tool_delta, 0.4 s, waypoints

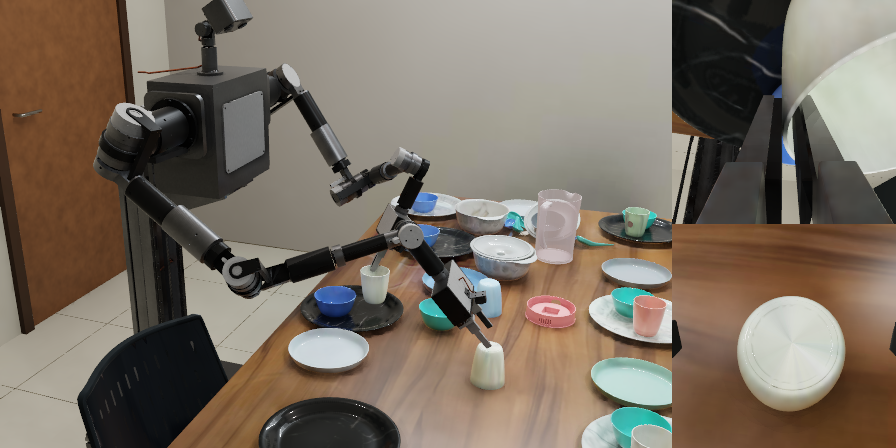R 333 787 1455, 63 77 -13, -22 1 -98, 82. L 102 787 1828, -42 90 -13, 9 -10 -99, 4. Camera 907, 0 34 94, 100 0 0

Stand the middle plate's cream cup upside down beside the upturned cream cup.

R501500498500501500500 L500500498500500500496
